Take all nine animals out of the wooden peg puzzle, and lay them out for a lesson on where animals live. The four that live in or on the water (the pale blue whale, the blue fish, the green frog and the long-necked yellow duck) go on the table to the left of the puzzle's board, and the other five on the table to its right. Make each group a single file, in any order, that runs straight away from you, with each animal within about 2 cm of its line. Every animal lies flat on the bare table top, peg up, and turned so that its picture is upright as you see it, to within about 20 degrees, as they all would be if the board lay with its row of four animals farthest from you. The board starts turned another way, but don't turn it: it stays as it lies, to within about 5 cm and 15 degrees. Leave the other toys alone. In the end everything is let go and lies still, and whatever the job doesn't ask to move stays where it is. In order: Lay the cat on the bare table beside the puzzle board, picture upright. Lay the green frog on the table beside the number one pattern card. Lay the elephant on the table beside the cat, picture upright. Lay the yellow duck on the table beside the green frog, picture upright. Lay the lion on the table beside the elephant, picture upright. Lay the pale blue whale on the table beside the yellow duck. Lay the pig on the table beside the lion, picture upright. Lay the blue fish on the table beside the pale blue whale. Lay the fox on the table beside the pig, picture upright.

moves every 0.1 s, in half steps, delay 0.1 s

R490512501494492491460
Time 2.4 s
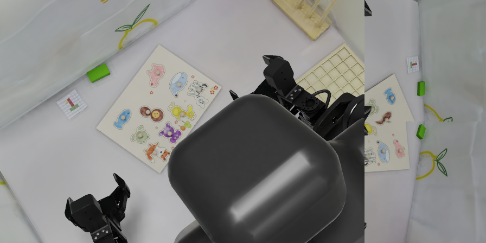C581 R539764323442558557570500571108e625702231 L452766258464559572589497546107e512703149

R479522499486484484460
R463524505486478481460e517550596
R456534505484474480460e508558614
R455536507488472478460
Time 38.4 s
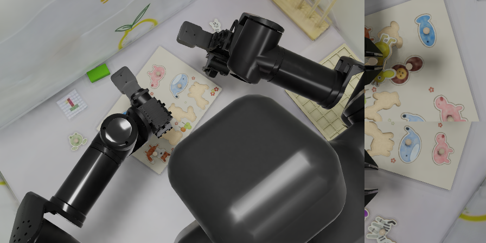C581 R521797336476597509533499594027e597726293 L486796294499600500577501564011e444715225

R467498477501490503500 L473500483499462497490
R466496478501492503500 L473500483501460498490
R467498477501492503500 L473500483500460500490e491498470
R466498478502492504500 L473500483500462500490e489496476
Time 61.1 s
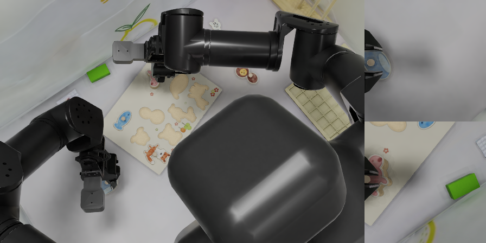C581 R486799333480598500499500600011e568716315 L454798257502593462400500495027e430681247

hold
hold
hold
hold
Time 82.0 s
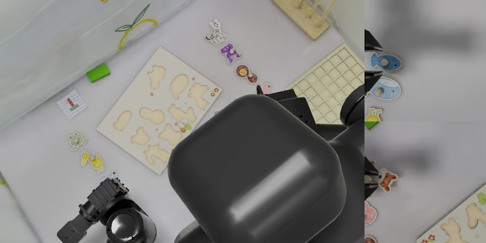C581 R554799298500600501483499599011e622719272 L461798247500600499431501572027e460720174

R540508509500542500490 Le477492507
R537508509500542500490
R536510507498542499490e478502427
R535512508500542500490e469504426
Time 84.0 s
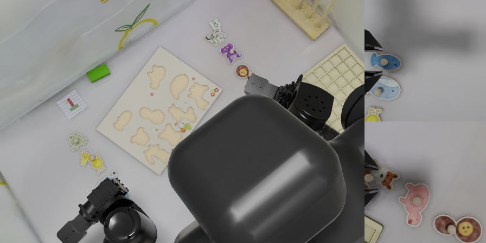C581 R572807303500600501545499589026e614719247 L461798247500600499431501572027e454718176

R515440495 L509480508511484490500
R522442495500500500540 L512478508511480490540
R523452493500500500540 L513482509510482492540
R522462495500498500540 L515486507507488493540
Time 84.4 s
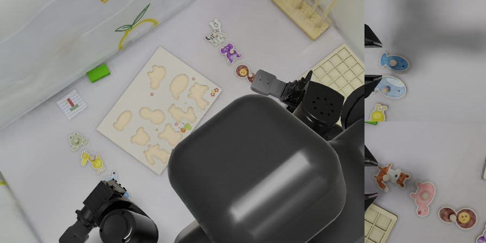C581 R574796302500600501545499589047e620716249 L463795249506600507423500564048e456718173

R518470495498498499540 L511490505506490494540
R515478495499500497539e497494479 L507492504505492496538
R509482496500500500526e488496466 L506494502505492496525
R512490489498502499512 L505496503505492496511
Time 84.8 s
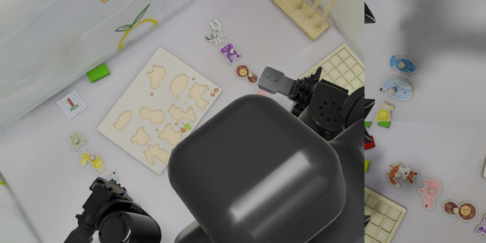C581 R577790302500600501544499590100e623714248 L465793250509599511419500559100e459719171

R511488498 L506496502504494498500
R507490497e494494480 L505496503504496498500e524506492
R507490497e489494472 L505496503502494497500e527506491
R510492495 L504498500502494497500
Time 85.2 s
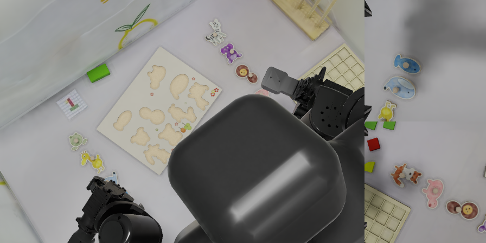C581 R579787302501600501544499590107e622713245 L466792251510598515417500556107e463719169

R509490496 L503498499504494498500
R504492498 L504498500
R503496499e496498488
Re494498487
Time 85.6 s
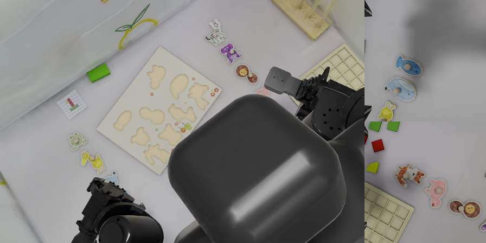C581 R580786301501600501544499590107e622712243 L466791251511598517415500553107e465719168

R502502497
hold
hold
hold
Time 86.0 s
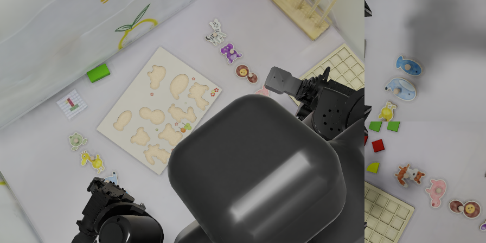C581 R580786301501600501545499589107e621712241 L466791251511598517415500553107e465719168

hold
hold
hold
hold
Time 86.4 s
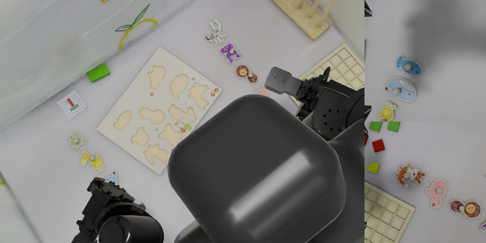C581 R580786301501600501545499589107e621712241 L467791251511598517415500553107e465719168

hold
hold
hold
hold
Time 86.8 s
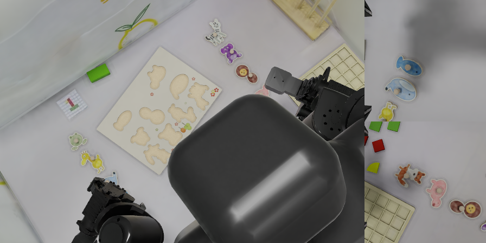C581 R580786301501600501545499589107e621712241 L467791251511598517415500553107e465719168

hold
hold
hold
hold
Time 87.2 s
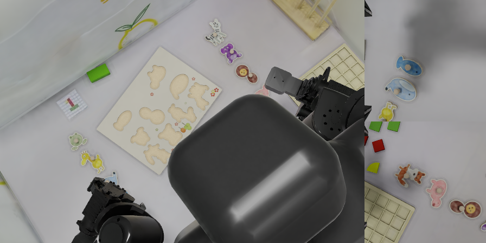C581 R580786301501600501545499589107e621712241 L467791251511598517415500553107e465719168

done
